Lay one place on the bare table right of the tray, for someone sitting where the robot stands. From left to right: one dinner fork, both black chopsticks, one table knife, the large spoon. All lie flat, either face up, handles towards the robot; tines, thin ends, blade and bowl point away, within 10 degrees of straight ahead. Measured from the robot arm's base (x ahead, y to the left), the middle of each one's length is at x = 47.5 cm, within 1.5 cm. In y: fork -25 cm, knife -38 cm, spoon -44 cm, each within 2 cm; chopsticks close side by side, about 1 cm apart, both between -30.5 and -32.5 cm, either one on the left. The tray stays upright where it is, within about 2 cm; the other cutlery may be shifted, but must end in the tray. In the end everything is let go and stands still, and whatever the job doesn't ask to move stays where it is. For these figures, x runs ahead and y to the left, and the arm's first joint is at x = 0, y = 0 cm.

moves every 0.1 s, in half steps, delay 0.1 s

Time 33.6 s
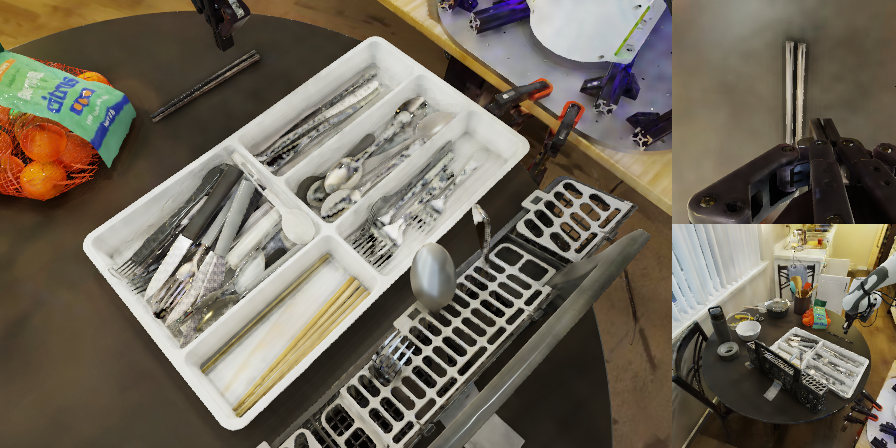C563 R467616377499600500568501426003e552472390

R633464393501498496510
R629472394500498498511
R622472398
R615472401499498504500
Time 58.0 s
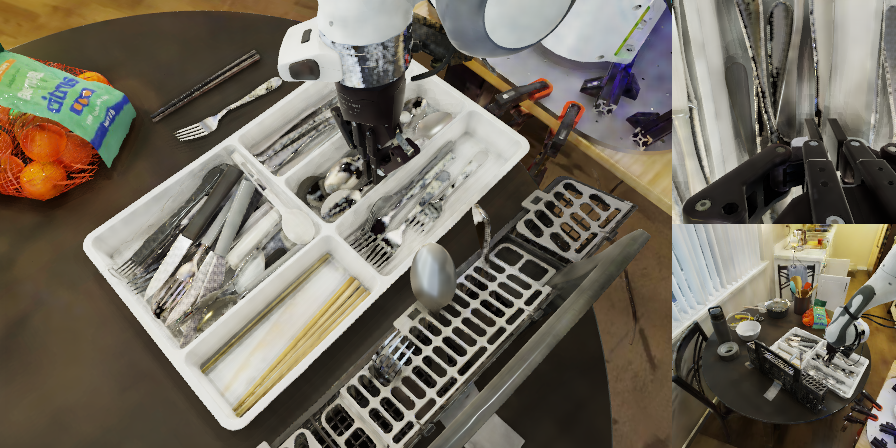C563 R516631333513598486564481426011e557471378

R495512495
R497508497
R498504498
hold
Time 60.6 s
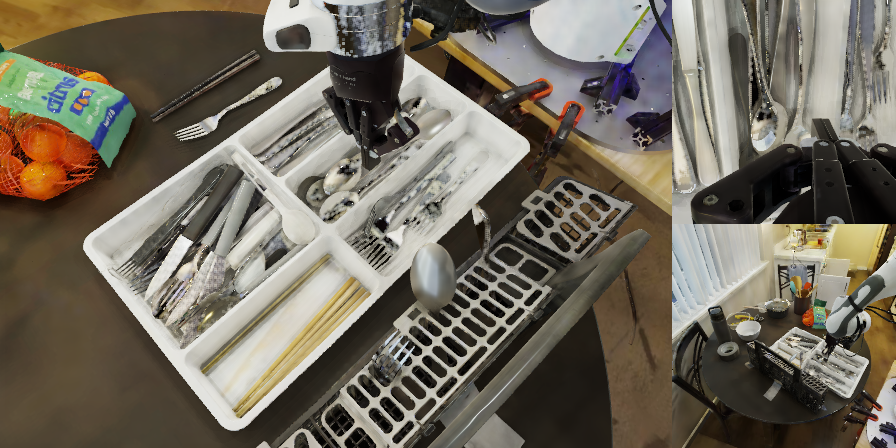C563 R514618331511598485567482428000e568466380

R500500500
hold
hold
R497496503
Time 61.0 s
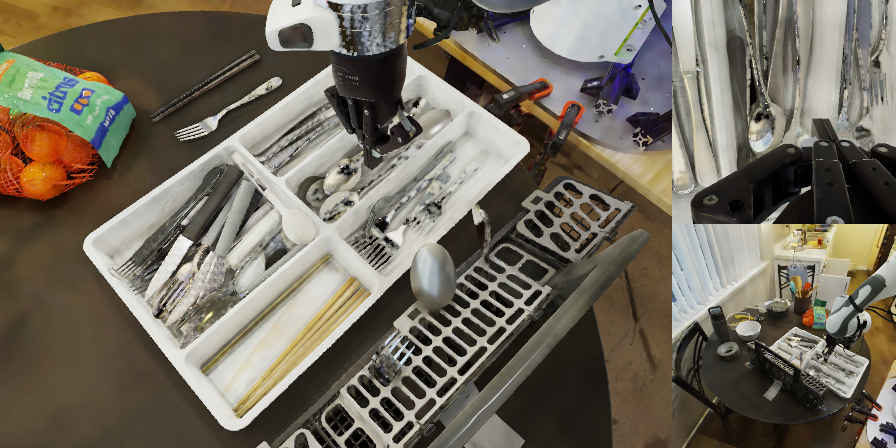C563 R515619330511598485568482429000e569465380

R497496503
R497496503
R501506513500506498514
R504514519501510496512
R506530520501510496510
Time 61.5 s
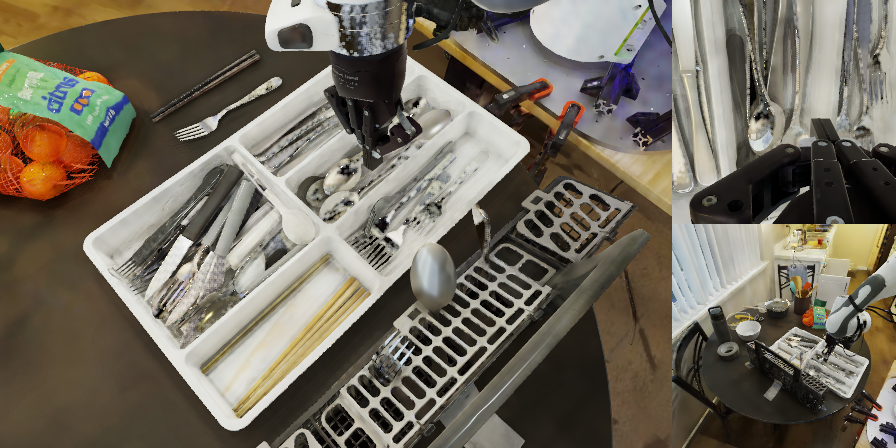C563 R514619330511598485567481429007e568466380

R507540516501508496500
R508544512500506498500
R506542510
R505530507
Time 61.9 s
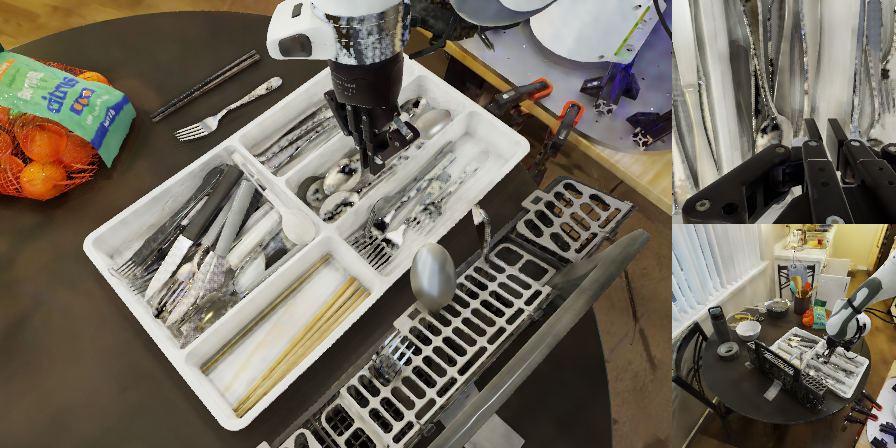C563 R515624332512598485565481427012e564467380

R501516506
R499506506
R497500505
R497498505
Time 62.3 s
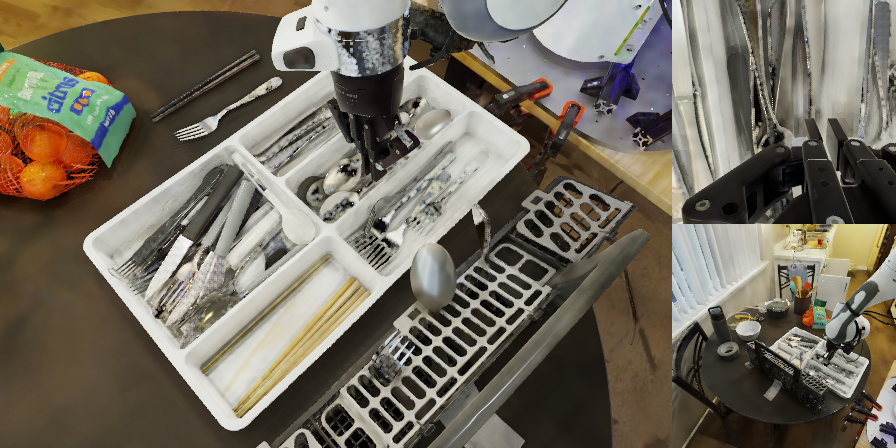C563 R515626332513598485565480426012e561469379

R497498505
R497498505
R499498506
R499498506
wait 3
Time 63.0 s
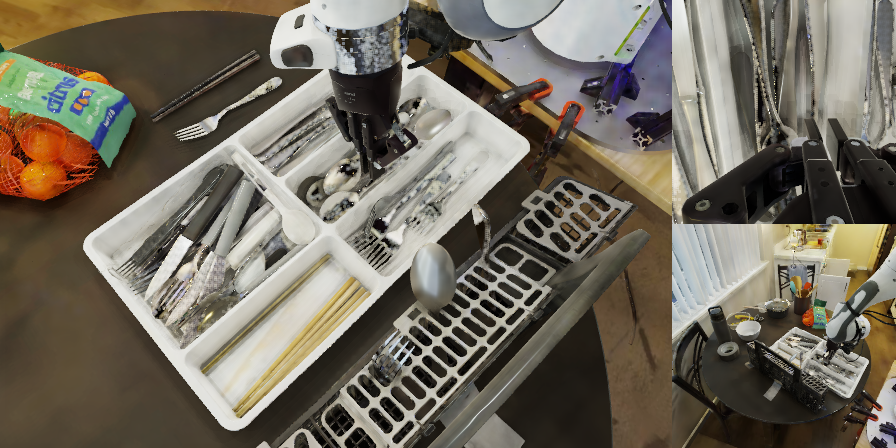C563 R515627333512598485565480426012e561469379

hold
R500502500
R500506498
R500508498
R500512498
R500516498
R502518498
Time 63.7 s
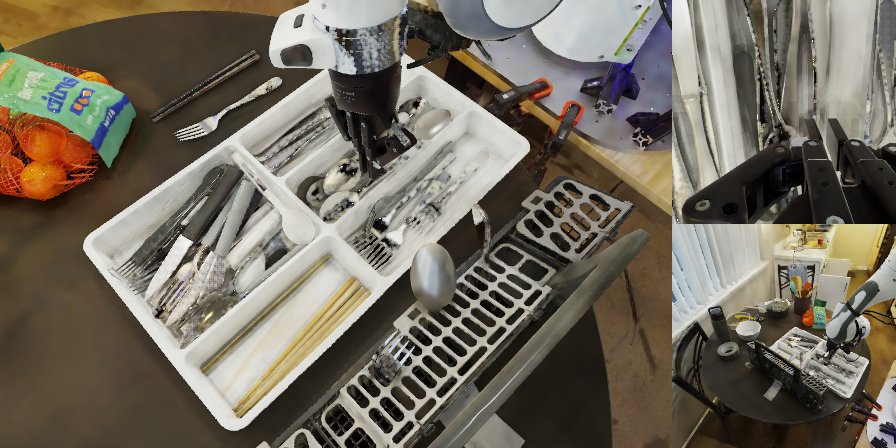C563 R515627333512598485565481426012e561469379

R503520497
R503520497
R501520496
R501520496
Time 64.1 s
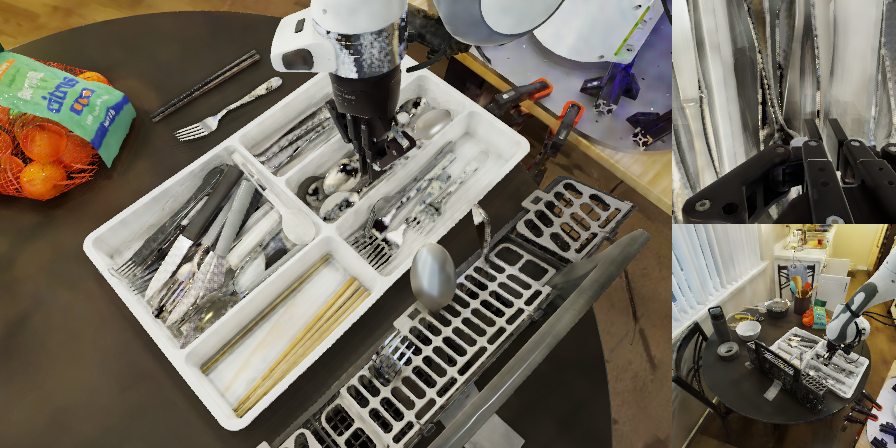C563 R515629333512598485565481426012e559470379

R499520494
R499520494
R499520494
R500520492
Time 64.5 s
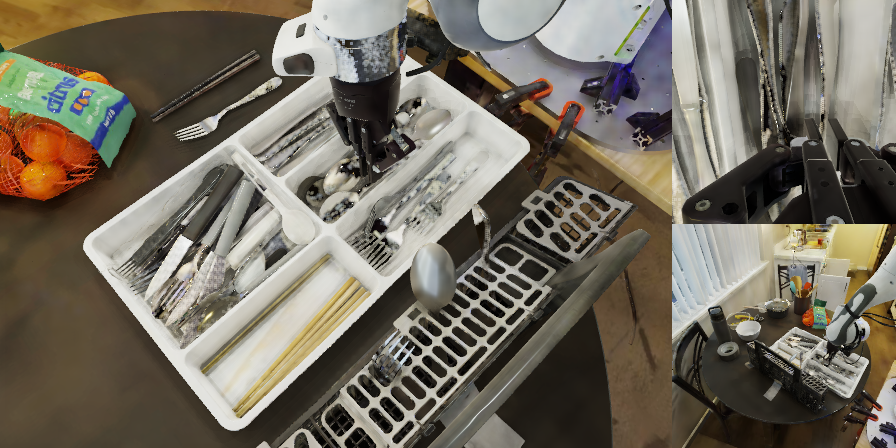C563 R515630334512598485565481426012e558471379

R500518492
R497516493
R497512493
R497510493
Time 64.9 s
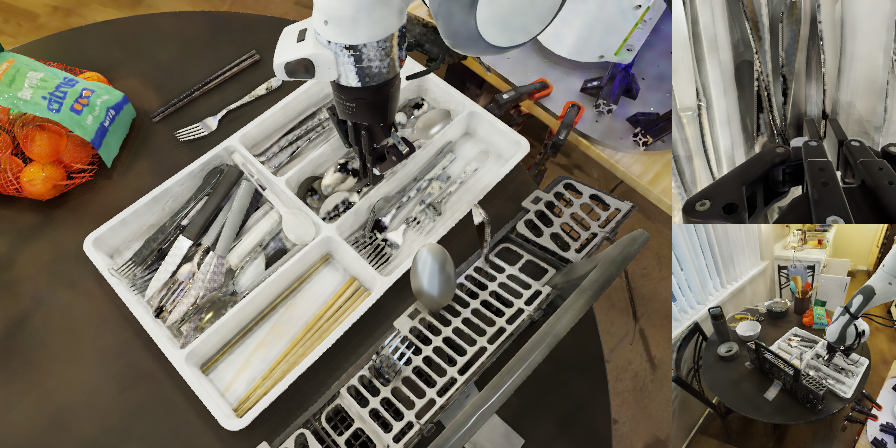C563 R515631334512598485565481426012e557471379

R497508493
R497508493
R497508493
R499508494
R499508494
R501508496
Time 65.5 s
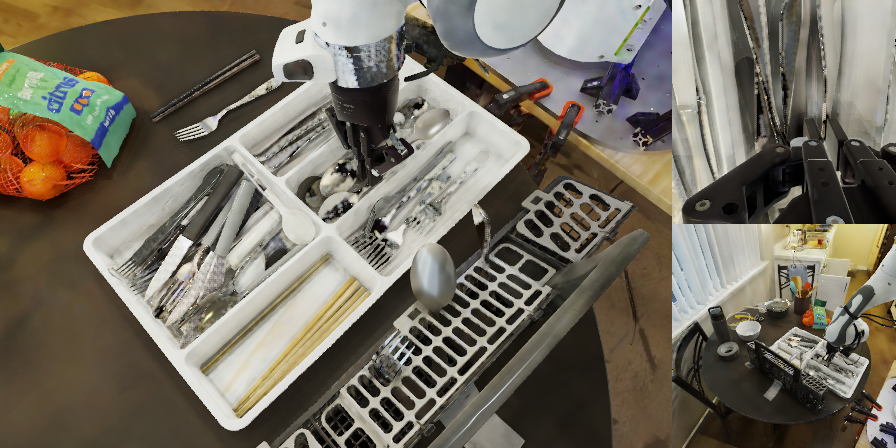C563 R515631333512598485565481426012e556472378

R501508496
R501508496
R501498496
R501486496
R501484496
R501482496
R501482496
R503482497
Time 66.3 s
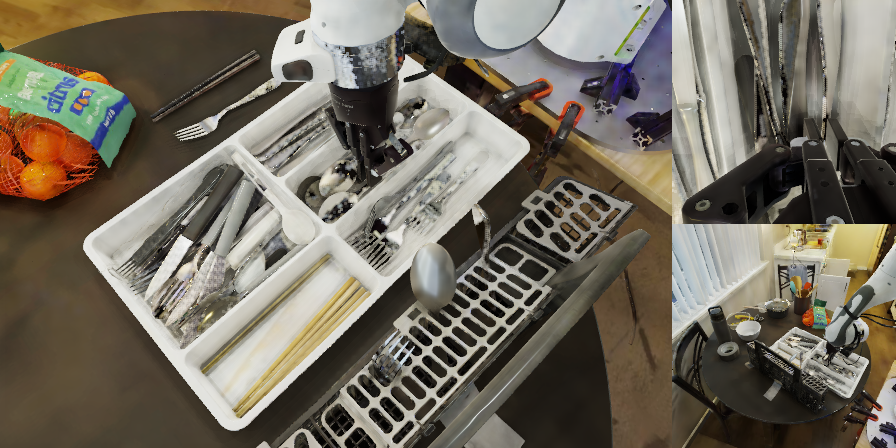C563 R514631333512598485565481426012e556472378

R507484497
R508484500
R508484500
R508484500
R508484500
R508484500
R508486500
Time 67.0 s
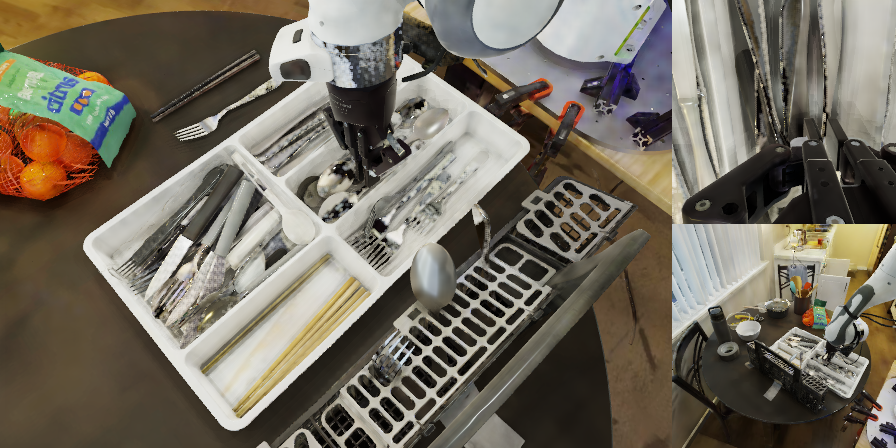C563 R514631333511598485565481426012e557471378

R510488500
R510492500
R512496503
R512498503
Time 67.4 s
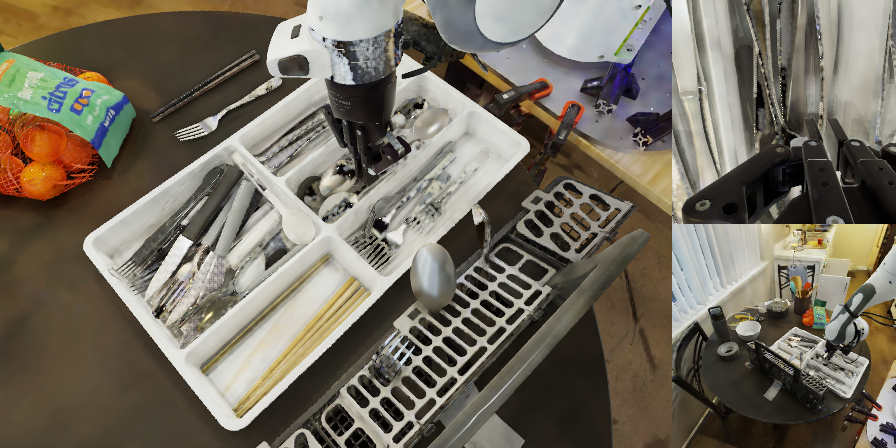C563 R513629332511598485565481426012e558471379

R512500503
R512500503
R512500503
R512500503
R512500503
R509500504
R507498504
R505498503
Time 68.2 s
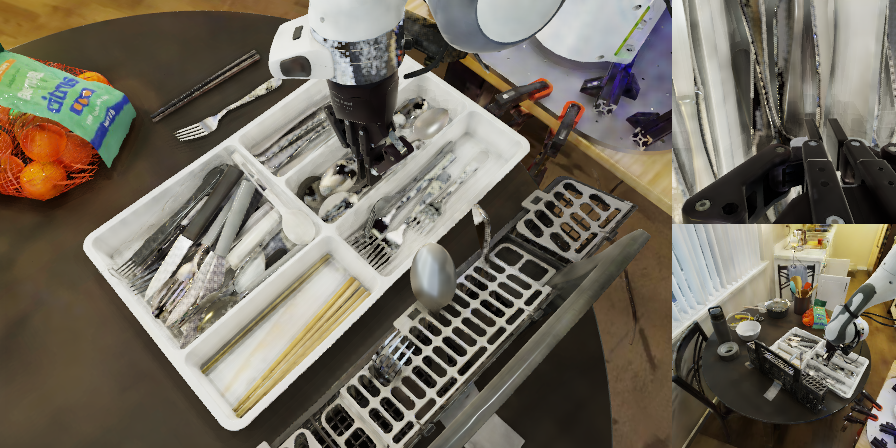C563 R515629332512598485565481426012e558471379

R503498503
hold
hold
hold
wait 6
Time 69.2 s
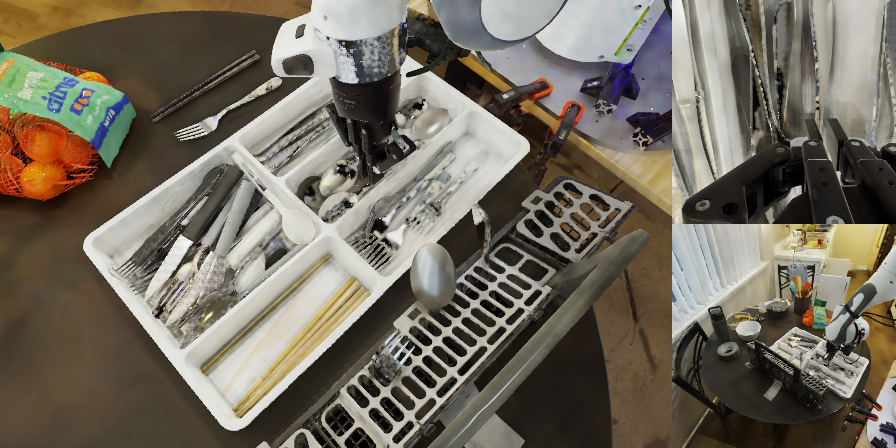C563 R515629333512598485565481426012e559470379

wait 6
R500502500
R500504498
R500506498
R500508498
R500512498
R500514498
R498516498
R498518498
R498520498
R497520497
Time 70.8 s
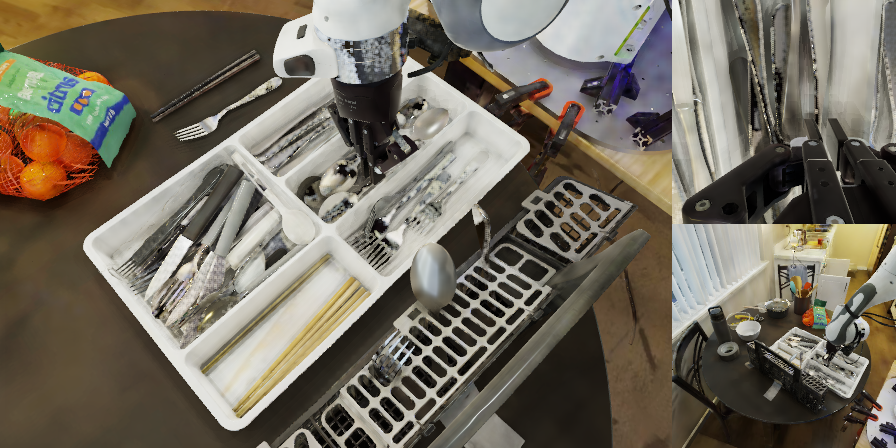C563 R516630333513598485564481426012e558470379

R495522497
R493522496
R493520496
R491518496
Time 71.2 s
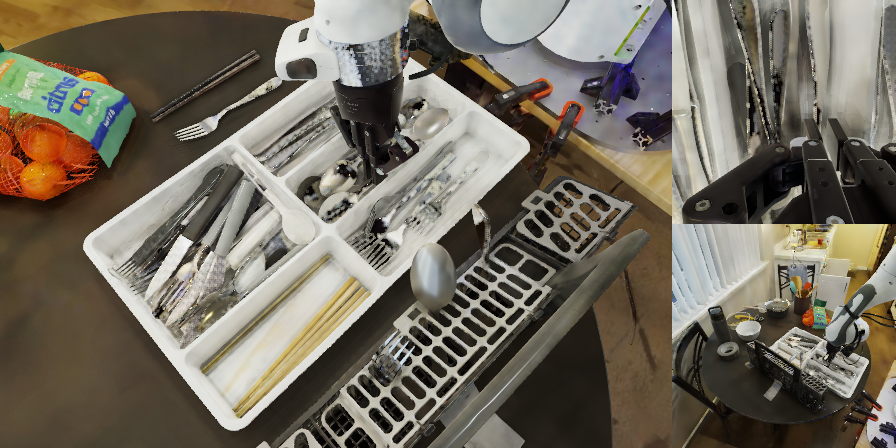C563 R517630333514598486564480426012e558471378

R489516495
R487516495
R487516495
R489514495
R489512495
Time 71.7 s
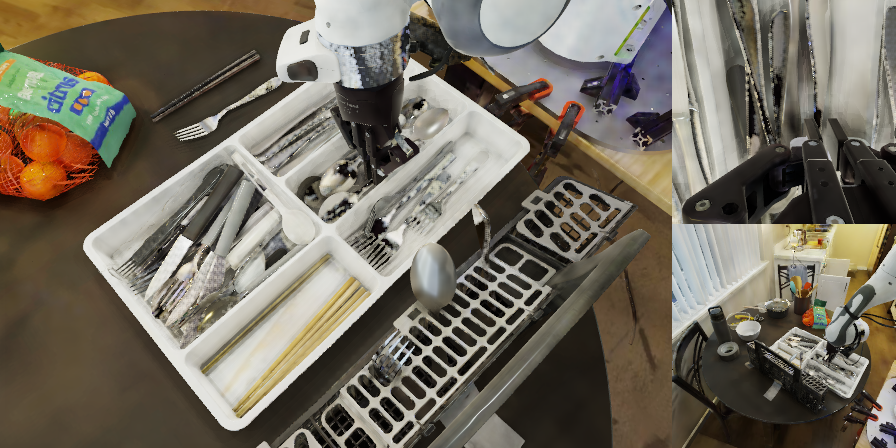C563 R517631333514598486564480426012e557471378

R487510495
R487510495
R487510495
R487510495
R487510495
R489510495
